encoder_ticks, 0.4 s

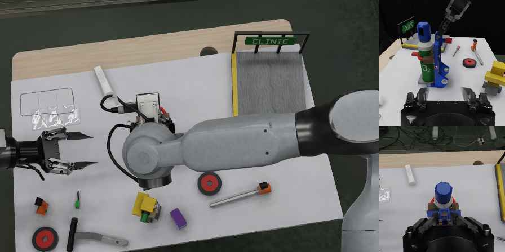R joints 35 76 -77 98 153 3 73, 530 52 176, 50 -1 -86, -2 -100 0, 20. L joints 5 -32 44 -68 -50 -11 68, 503 203 124, 7 -86 -50, -100 -9 0, 61. Camera 107 29 1270, 35 -5 -94, -14 -99 0
2444,2912,1168,3161,3786,2079,2876,20,2106,1687,2554,1270,1480,1924,2822,61

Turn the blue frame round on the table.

2430,2908,1178,3157,3776,2074,2881,0,2106,1687,2554,1270,1480,1924,2822,61
